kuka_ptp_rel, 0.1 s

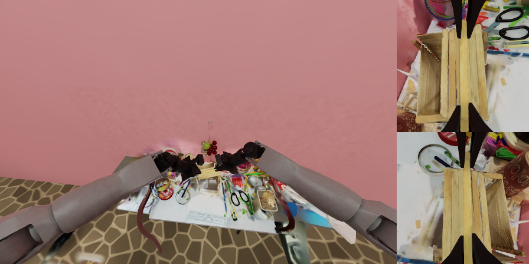R joints -42 -42 58 95 -6 -14 57, 573 -34 155, 6 67 -74, 95 19 26, 8. L joints 43 51 -65 -103 27 28 35, 557 59 154, 24 -67 -70, -97 -17 -16, 8. Torso joints -485. Base. Camera 157 58 755, 76 0 -65, 1 -100 0

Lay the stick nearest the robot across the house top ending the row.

R: PTP_REL {A1 -0.21, A2 0.46, A3 0.09, A4 -0.53, A5 0.46, A6 0.28, A7 -0.39}
R: GRIP(4.3)
L: PTP_REL {A1 0.07, A2 -0.01, A3 0.00, A4 0.55, A5 -0.29, A6 -0.82, A7 -0.12}
L: GRIP(4.5)
